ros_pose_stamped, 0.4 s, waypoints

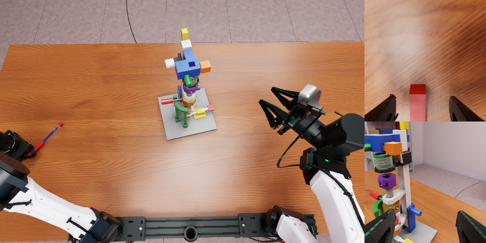R 325 -207 295, 73 69 0, 68 -73 -2, 53. L 263 591 25, 2 1 -100, 59 81 2, 47. Camera 58 35 795, 37 -1 -93, -2 -100 1
right_pose: {position: {x: 0.3251, y: -0.2069, z: 0.2952}, orientation: {x: -0.661, y: -0.256, z: -0.654, w: 0.265}}
right_gripper: {position: 0.0525}
left_pose: {position: {x: 0.2634, y: 0.5914, z: 0.0250}, orientation: {x: 0.309, y: 0.951, z: 0.007, w: 0.007}}
left_gripper: {position: 0.0471}

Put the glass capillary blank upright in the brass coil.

right_pose: {position: {x: 0.3249, y: -0.2068, z: 0.2944}, orientation: {x: -0.661, y: -0.253, z: -0.656, w: 0.262}}
left_pose: {position: {x: 0.2616, y: 0.5868, z: 0.0134}, orientation: {x: 0.304, y: 0.952, z: -0.003, w: 0.012}}
left_gripper: {position: 0.0470}
